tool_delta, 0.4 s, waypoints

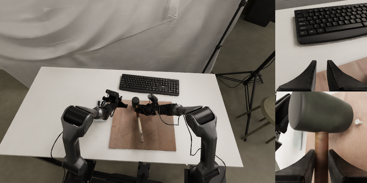R 12 876 446, -80 55 25, 58 81 8, 19. L -109 867 536, 30 53 79, 93 1 -36, 14. Camera 946, 1 83 56, 100 -1 0

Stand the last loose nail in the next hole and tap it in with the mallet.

R482531505492496505481 L500500500500500500499
